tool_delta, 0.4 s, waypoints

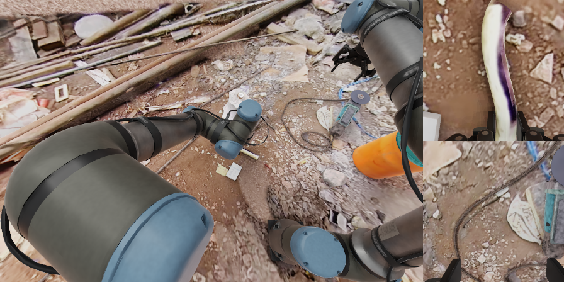R 531 535 520, 0 100 0, 80 0 -59, 88. L 114 754 292, -1 100 0, 33 1 95, 23. Camera 776, -1 92 40, 100 2 0

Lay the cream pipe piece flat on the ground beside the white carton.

R500500500500500500500 L500500503500499500522
